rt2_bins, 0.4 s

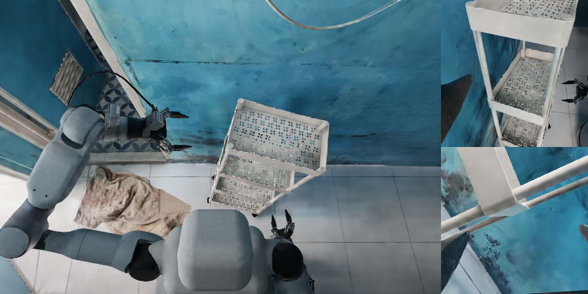R 182 -306 331, 98 14 -10, 16 -44 89, 101. L 363 80 870, 13 -91 -39, -99 -15 1, 101. Camera 34 -2 1574, 37 -1 -93, 0 -100 1

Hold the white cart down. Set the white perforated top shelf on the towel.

0 128 150 126 114 121 145 12 117 103 150 140 129 116 19
